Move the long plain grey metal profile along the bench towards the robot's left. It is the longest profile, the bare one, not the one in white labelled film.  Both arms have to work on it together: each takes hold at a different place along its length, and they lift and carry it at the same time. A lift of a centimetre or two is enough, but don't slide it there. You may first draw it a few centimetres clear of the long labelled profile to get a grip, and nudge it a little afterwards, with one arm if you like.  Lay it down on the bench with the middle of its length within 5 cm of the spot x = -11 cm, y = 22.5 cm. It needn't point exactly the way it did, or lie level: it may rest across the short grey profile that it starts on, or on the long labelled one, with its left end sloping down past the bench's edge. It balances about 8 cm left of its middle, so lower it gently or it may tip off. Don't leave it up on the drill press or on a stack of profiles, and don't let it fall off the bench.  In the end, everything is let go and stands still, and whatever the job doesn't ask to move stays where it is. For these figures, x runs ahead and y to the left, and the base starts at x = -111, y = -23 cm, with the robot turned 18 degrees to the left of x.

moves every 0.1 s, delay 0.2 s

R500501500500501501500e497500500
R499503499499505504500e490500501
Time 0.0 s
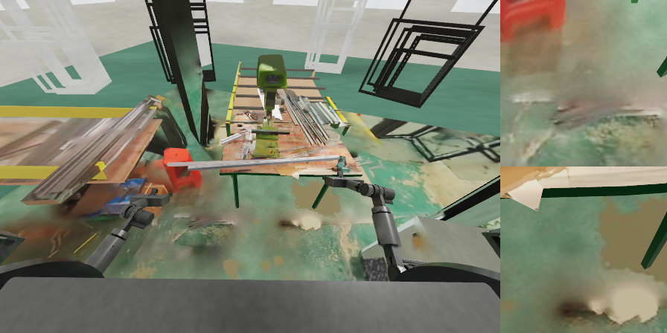C547 R629703416499566575600504498096e633667279 L371720397502568573600500498096e366669260 E500547

R498507496497510507500e480500501
R496511494495514510500e471500502
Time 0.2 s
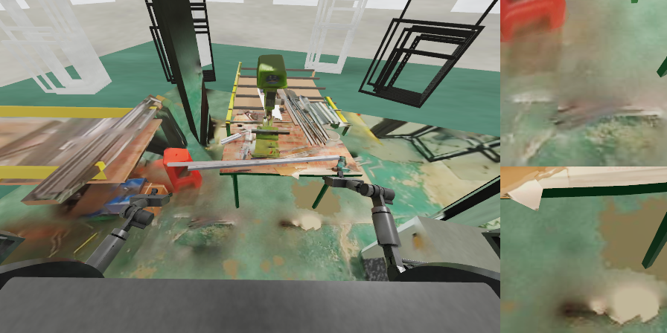C547 R629704416499567575600506496096e631667279 L371720397502568573600500498096e366669260 E500547

R493515490494518514500e464498502
R489521485493521516500e457497500
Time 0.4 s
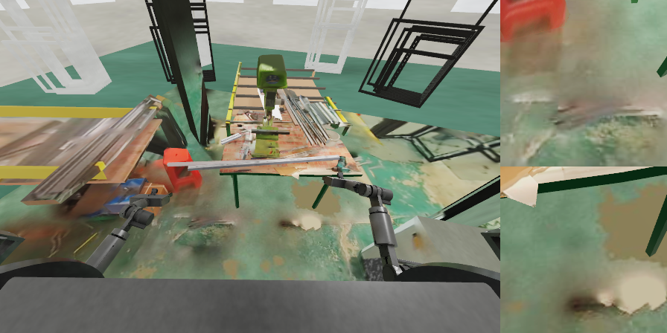C547 R629706415502569572598512486096e626667279 L371720397502568573600500498096e366669260 E500547

R485527478491524517500e452494500
R480531471489526518500e449491499
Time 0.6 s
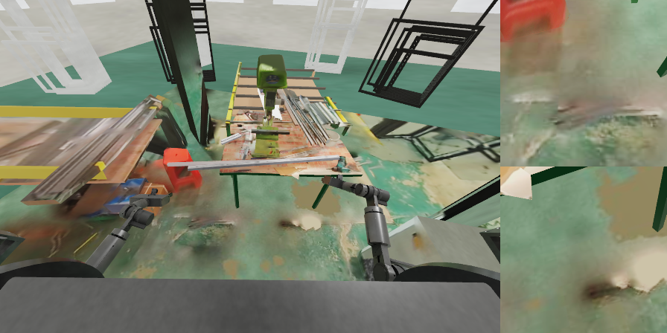C547 R627710412505573568593522470096e618666280 L371720397502568573600500498096e366669260 E500547

R474535464487526518500e447487498
R467537456486527517500e447484496
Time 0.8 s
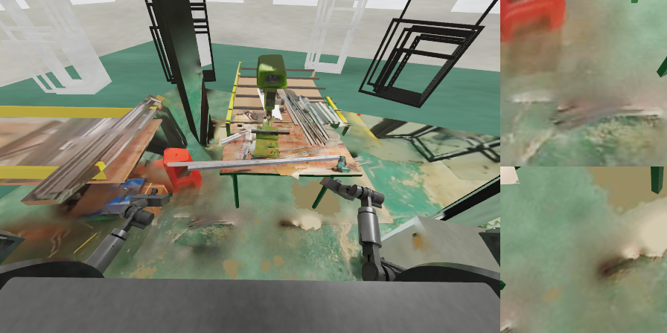C547 R624717406507579561581531450096e607665280 L371720397502568573600500498096e366669260 E500547

R461537449485527516500e448481494
R457536443483526514500e451479494
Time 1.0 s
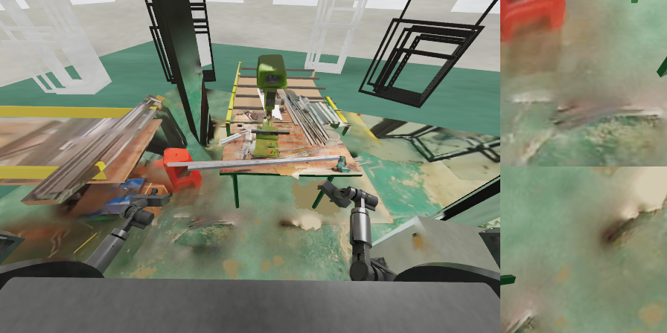C547 R619725397508586550564534431096e596662279 L371720397502568573600500498096e366669260 E500547

R454531440483524512500e455478493
R452526440484521510500e459477491
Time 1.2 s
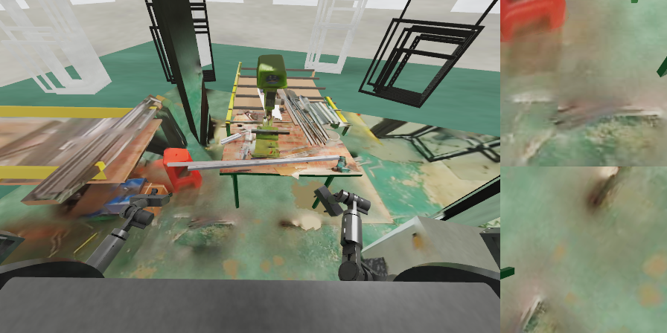C547 R610734385507592537543531415096e584657278 L371720397502568573600500498096e366669260 E500547

R454521441484518507500e464478492
R459515446486515505500e470479493
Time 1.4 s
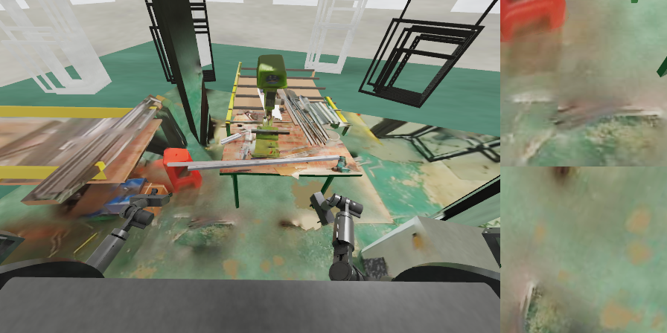C547 R600741371505597524524522405096e575653277 L371720397502568573600500498096e366669260 E500547

R465510455488512504500e476483493
R474506467491508503500e484487496
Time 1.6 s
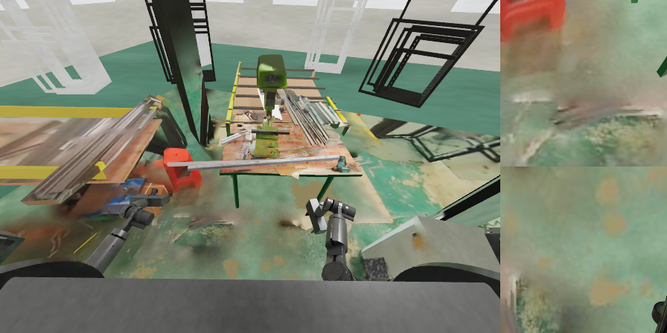C547 R591745358503599511510511401096e568648275 L371720397502568573600500498096e366669260 E500547

R486502482496505501500e491492497
R495500494e496497498
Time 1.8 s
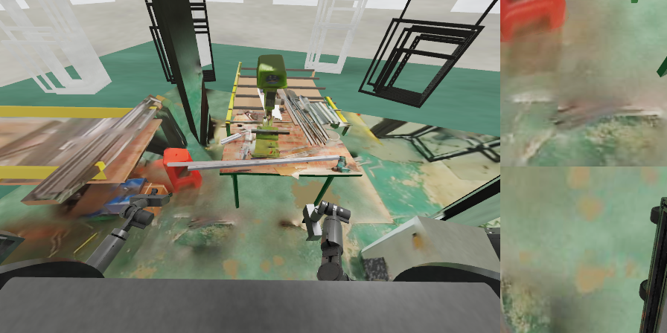C547 R584747349501600502502502400096e563645274 L371720397502568573600500498096e366669260 E500547

hold
hold
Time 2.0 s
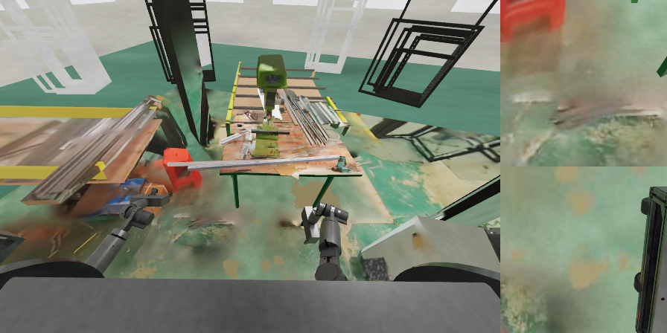C547 R582747346500600500499500400096e561643273 L371720397502568573600500498096e366669260 E500547

hold
hold
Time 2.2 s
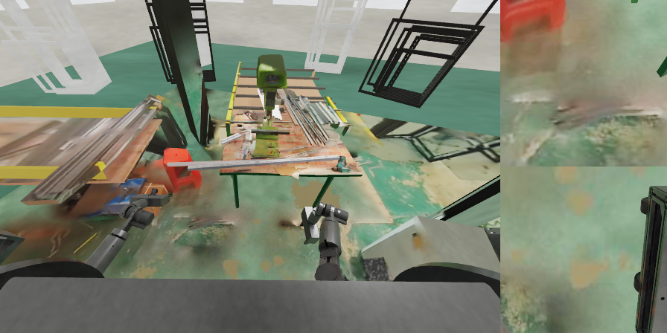C547 R582747346500600500499500400096e561643273 L371720397502568573600500498096e366669259 E500547

L501501499500499499500e501500500
L503505498498497497500e505501501
L505510496496494495500e511501503
L509514494495490493500e517502503
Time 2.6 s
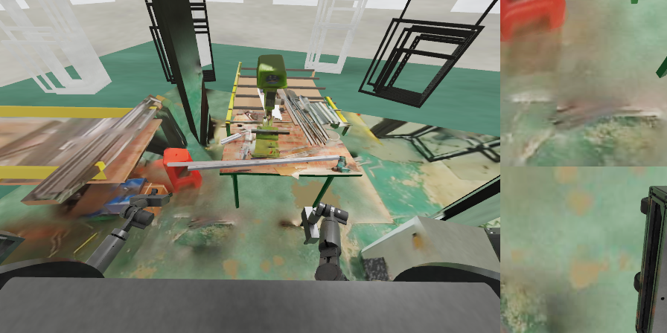C547 R582747346500600500499500400096e561643273 L372721396501569573600499499096e366669260 E500547

L513519491494487490500e521502504
L517521489492485488500e525501505
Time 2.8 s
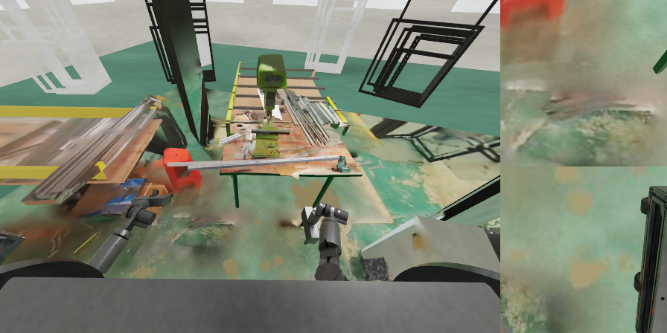C547 R582747346500600500499500400096e561643273 L373724395500571570600494506096e369670260 E500547

L521523486491483487500e529501506
L526524485491482487500e532500506
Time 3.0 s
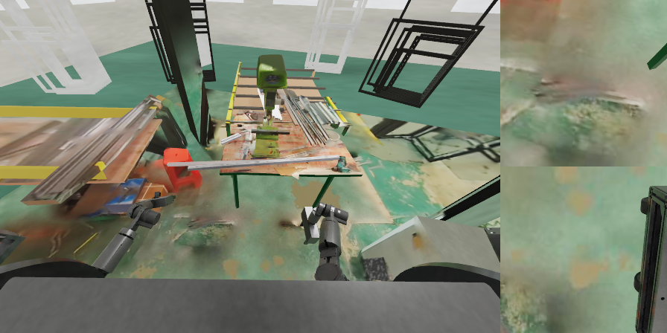C547 R582747346500600500499500400096e561643273 L376729393499575566598486517096e374670261 E500547

L531525482489480487500e534498507
L536524479488478486500e536497507
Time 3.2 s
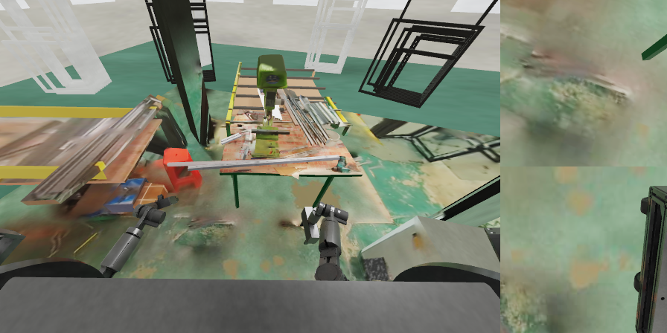C547 R582747346500600500499500400096e561643273 L381734389498580560592479532096e381670262 E500547

L541521477489478487500e537495506
L545519475488478488500e538493505
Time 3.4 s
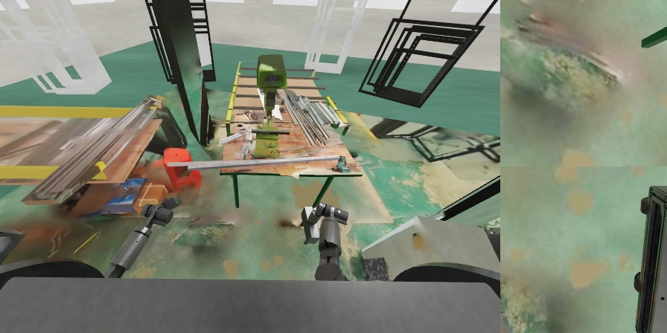C547 R582747346500600500499500400096e561643273 L386739386497584554586475545096e387670264 E500547

L548516473488478488500e538492506
L549512472488478490500e537490505
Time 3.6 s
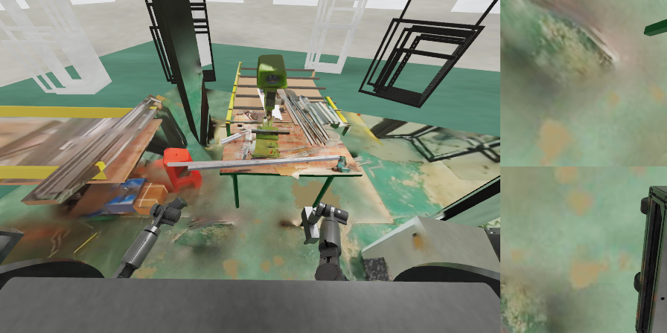C547 R582747346500600500499500400096e561643273 L397745379497590543570471566096e397668265 E500547

L550509471488479492500e537489505
L549504472488481493500e535488504
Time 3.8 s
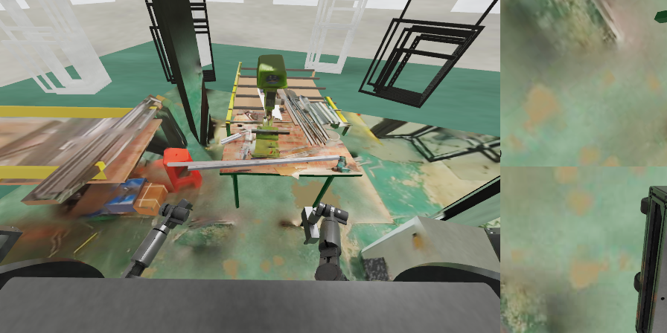C547 R582747346500600500499500400096e561643273 L407748372498594533554473580096e405667266 E500547

L548501471489482494500e532487504
L545498473490483496500e530487502
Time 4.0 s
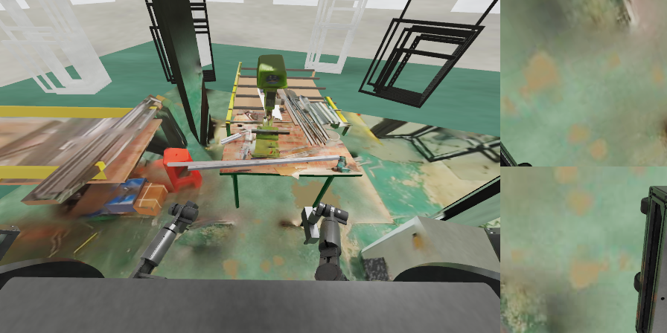C547 R582747346500600500499500400096e561643273 L418750365498597523539479590096e413664267 E500547

L541497475490485497500e526487503
L536495478492487498500e523488502
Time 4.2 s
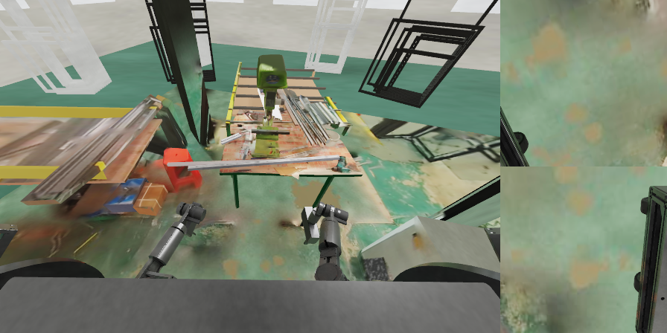C547 R582747346500600500499500400096e561643273 L428750358499599515525486596096e420661268 E500547

L530494481494489499500e519489500
L525494485495492499500e515491500
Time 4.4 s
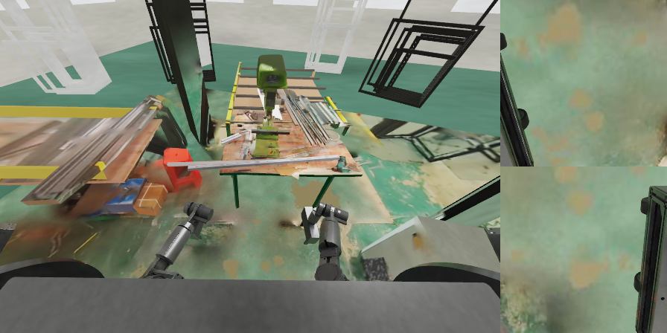C547 R582747346500600500499500400096e561643273 L436750353500600507513493599096e425659269 E500547

L518495489496494500500e511493501
L510497494498497500500e506496500
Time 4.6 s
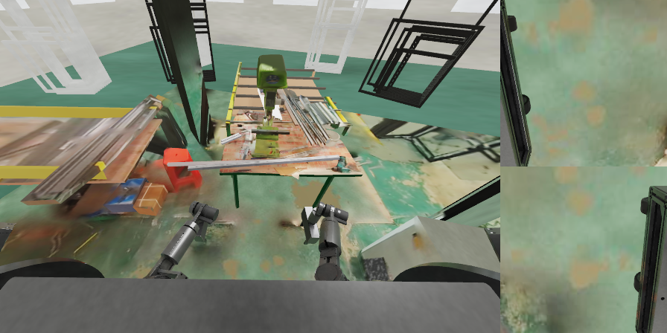C547 R582747346500600500499500400096e561643273 L442748349500600503505497600096e429656268 E500547

L503499498e502499500
hold
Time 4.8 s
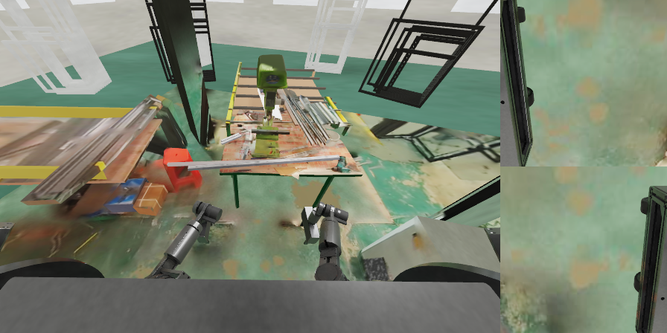C547 R582747346500600500499500400096e561643273 L445747347500600500502500600096e431655269 E500547

hold
hold
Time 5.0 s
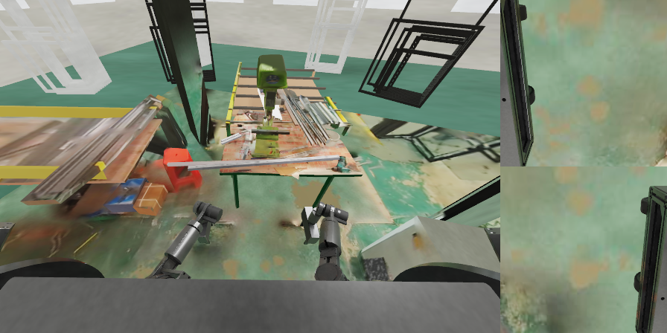C547 R582747346500600500499500400096e561643273 L446747346500600500501500600096e432655269 E500547

hold
B504502500
B509504500
B513507500
B517509500
B519510501
B520510501
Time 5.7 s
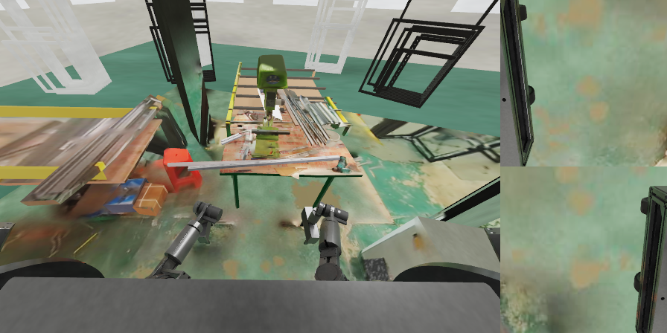C547 R582747346500600500499500400096e561643273 L446747346500600500501500600096e432655269 E500547

B520510501
B520510501
